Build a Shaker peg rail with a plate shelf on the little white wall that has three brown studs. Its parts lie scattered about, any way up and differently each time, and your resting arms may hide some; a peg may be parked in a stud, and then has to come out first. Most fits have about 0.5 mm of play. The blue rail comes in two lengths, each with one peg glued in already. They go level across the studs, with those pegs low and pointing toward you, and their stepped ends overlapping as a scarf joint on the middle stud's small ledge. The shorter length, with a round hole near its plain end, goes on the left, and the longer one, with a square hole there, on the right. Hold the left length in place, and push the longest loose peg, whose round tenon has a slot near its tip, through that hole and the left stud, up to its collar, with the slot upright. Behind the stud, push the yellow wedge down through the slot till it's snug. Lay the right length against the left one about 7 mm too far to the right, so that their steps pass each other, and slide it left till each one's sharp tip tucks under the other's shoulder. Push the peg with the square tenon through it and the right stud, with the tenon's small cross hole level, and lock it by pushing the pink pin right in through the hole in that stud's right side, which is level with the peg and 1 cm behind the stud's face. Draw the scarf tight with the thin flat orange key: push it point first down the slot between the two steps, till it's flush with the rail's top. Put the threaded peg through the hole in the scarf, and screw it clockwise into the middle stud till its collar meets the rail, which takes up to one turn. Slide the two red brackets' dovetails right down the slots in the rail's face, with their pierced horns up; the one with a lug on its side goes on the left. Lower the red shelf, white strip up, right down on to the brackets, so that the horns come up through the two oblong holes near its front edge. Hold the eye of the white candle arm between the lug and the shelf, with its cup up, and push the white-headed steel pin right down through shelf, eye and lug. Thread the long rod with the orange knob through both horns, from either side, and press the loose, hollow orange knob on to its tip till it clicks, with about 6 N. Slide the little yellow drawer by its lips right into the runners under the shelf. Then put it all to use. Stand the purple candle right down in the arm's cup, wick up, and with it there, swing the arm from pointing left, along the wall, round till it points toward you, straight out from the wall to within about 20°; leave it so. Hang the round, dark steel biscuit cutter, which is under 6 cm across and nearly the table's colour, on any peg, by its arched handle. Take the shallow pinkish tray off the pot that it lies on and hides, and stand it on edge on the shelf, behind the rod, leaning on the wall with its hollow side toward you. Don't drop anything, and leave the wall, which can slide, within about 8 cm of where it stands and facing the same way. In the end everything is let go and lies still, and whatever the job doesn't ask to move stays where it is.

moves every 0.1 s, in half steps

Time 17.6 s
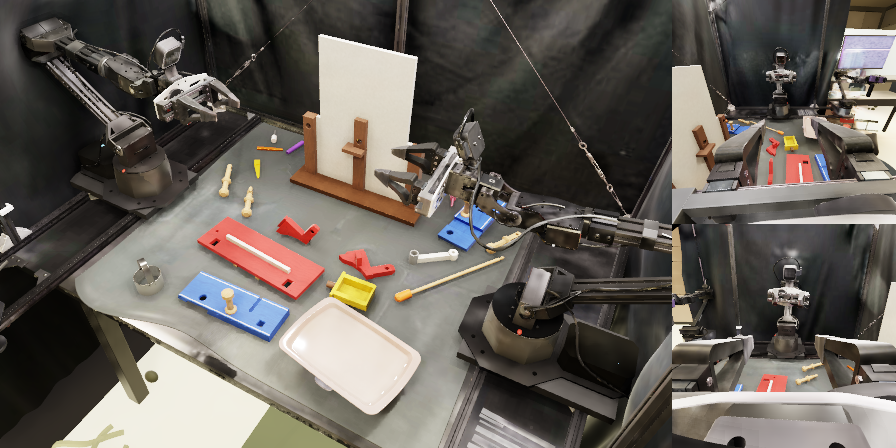C543 R517630433413489548451504413060 L444630475585493448448497415060

R509512508497504503472 L499516507497496503472
R519524517493510505472 L498530514493494505472
R534536536488520508483 L500546530484486512482
R544544550482528511500 L506556541475480515500
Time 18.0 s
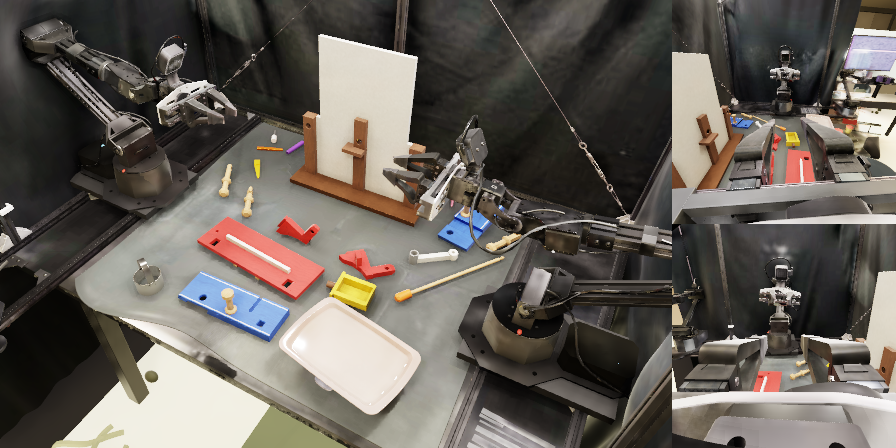C543 R521635437417490554445499416032 L444636478588495453453490412033

R550552570475538513500 L521562551465470527500
R551560584468544514500 L534564558457462536500
R550570594464550510500 L543574557454454545500
R549576598463552505500 L547578556456450549500
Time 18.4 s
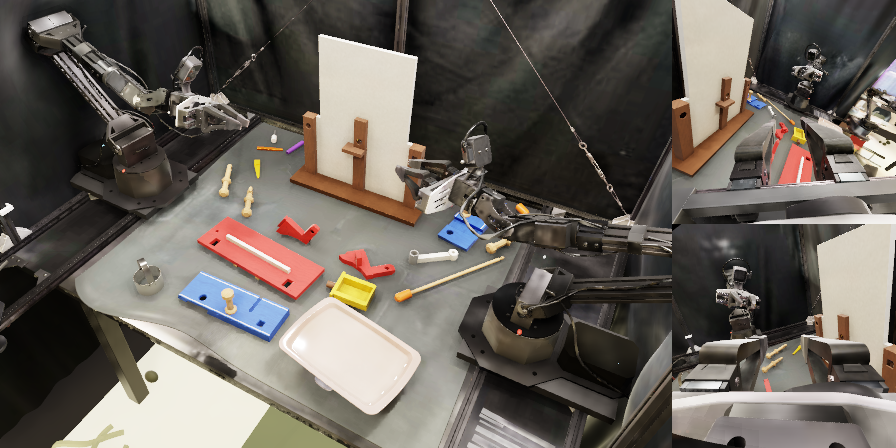C543 R529644449431494572429484431032 L449645487596503472475464410033

R550584591462554498500 L541582550462446552500
R554588586463554493500 L535580551466444550500
R559584578467556492500 L518582549473442548500
R564582569470556489500 L505586548477440547500
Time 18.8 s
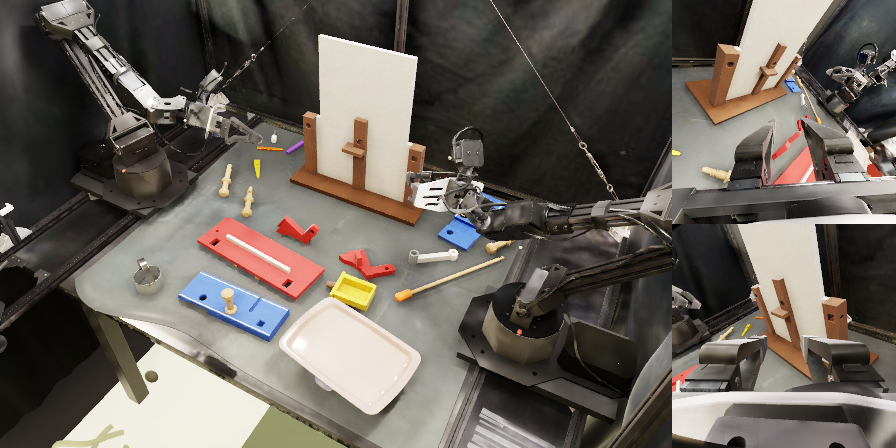C543 R539663465462518590409475466032 L455663497594534505525444421033

R572582557472558486500 L485586546483440546500
R576578550472558486500 L473586545487440547500
R583572540474562484500 L458580540491440546500
R587568535477566484500 L447576535493440547500
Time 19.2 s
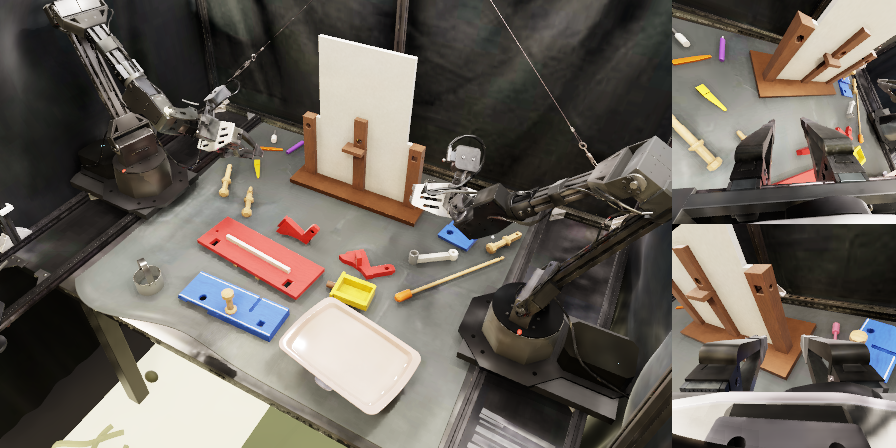C543 R554678473498537593402483505032 L450678505572560534567452443033

R581560530479568484500 L434568529497440548500
R576556526481572485500 L428562524498438550500
R561548522484568488500 L426554514501442547500
R545544519485564489500 L427548504501446544500
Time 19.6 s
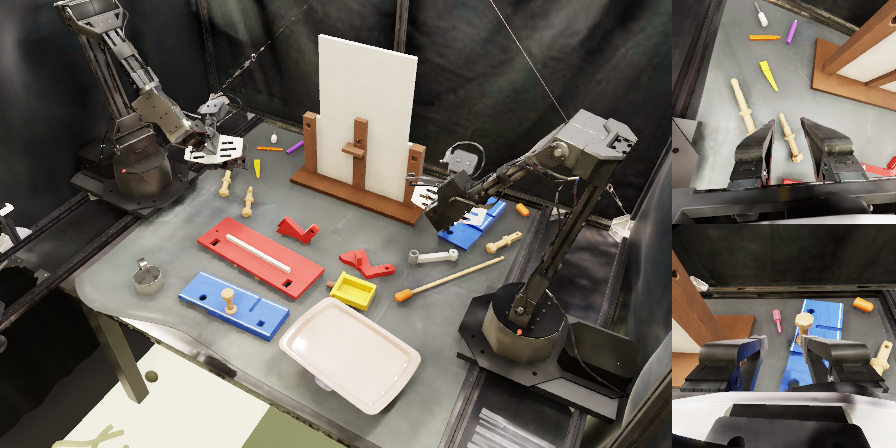C543 R566689477538547580411496545032 L438690509535577553593477472033

R531540520491550492500 L432538498501452541500
R525536520494536495500 L440528492502458537500
R519530520497520497500 L457526494501470528500
R518526519500510500500 L472526499501480520500
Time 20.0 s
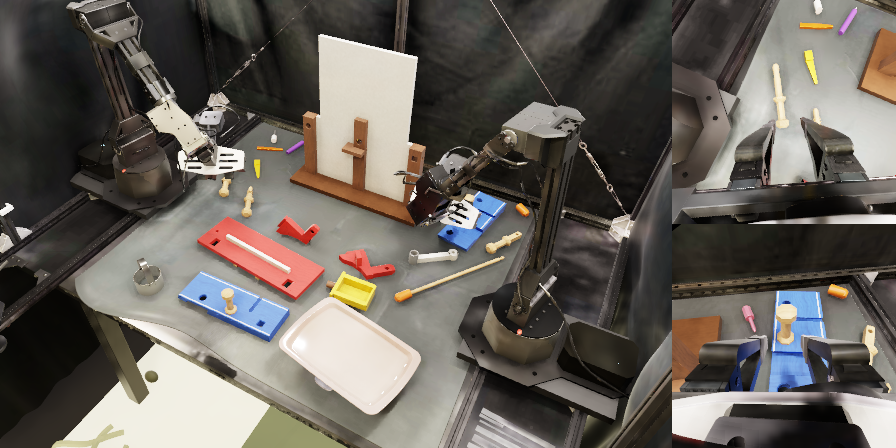C543 R571697479556549568422504562032 L428696508506580560600498494033

R511512515 L488526508499488510500
R502500510 L496528513499494504500
R496494507 L499518510
R495492506504500504500 L498508509
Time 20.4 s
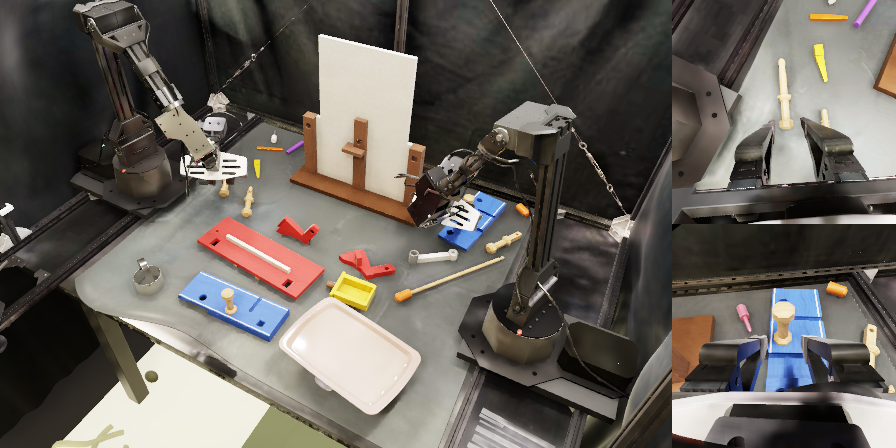C543 R573699480556549567422504563032 L428700508501581559600501497033

R495492506504500504500 L497500506
R495492506504500504500 L497500506
R497492506 L500500506
R497492506 L497500506
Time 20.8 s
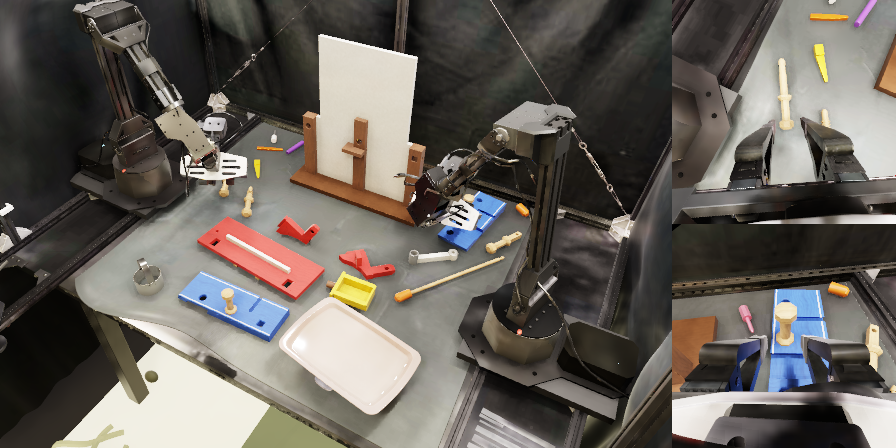C543 R572698480556548567422503563032 L428700509501581559600501497033

R500494503 L499500504
R499496501
hold
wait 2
L500502503
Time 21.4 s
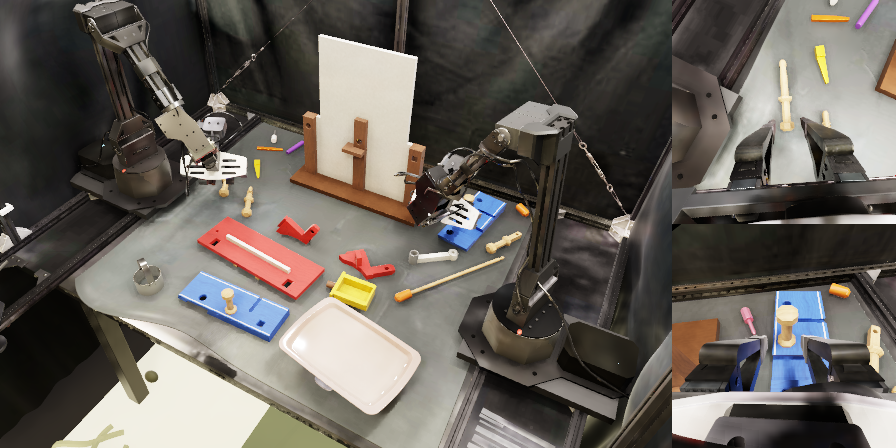C543 R572698481556548568422502563032 L427700509501580559600501498033

L499506507
L498508509
L499510510503500500500
L499512510
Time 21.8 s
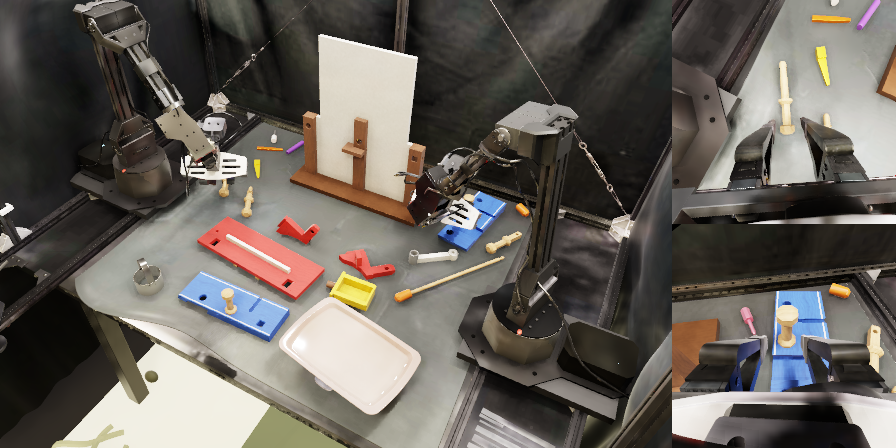C543 R572698481556548568422502563032 L427701511501580559600500498033

L498510509
L496512510
L496512513
L498512511
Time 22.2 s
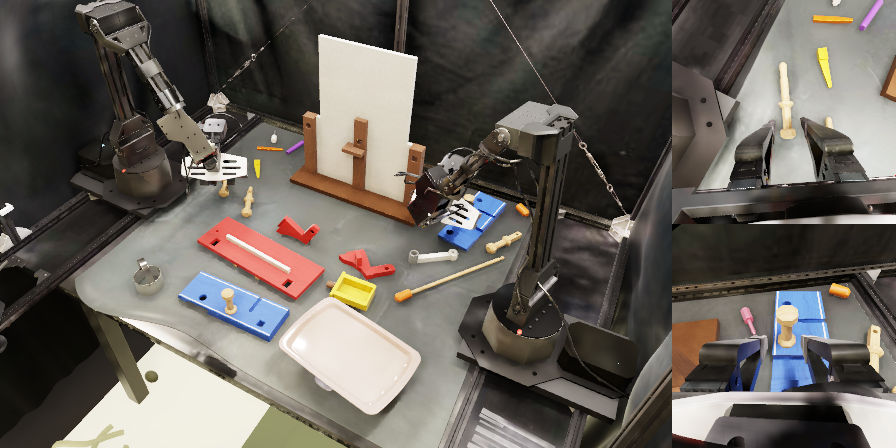C543 R572698481556548568422502563032 L427703512501580560600500498033

L498512509
L498514509
L499512507
L498514509
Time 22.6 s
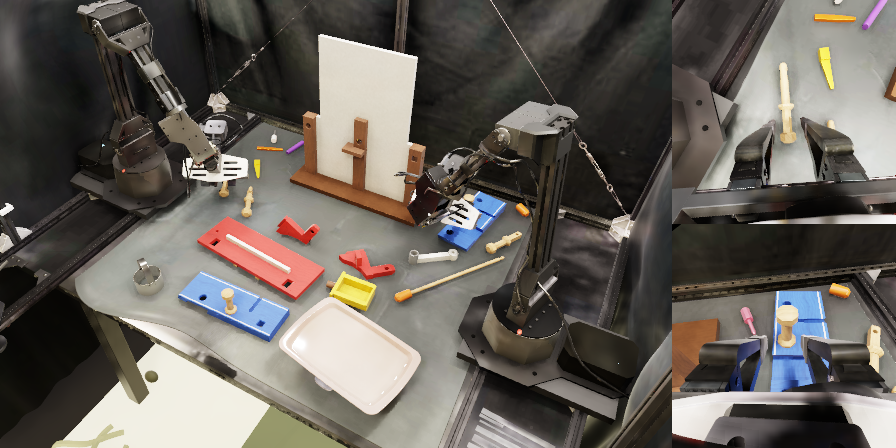C543 R572698481556548568422502563032 L427705513501580560600500498033

L496516507
L497512506
L496512507
L498514509
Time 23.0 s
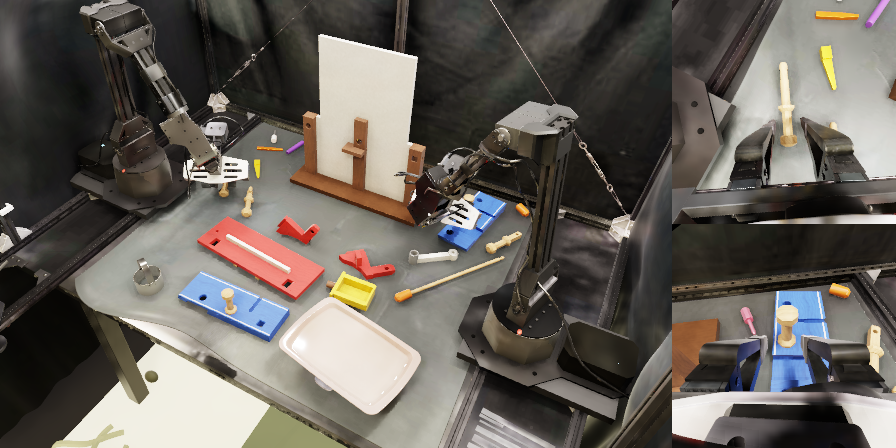C543 R572698481556548568422502563032 L427707514501580560600500498033

L496512507
L497510506
L497508506
L497508506
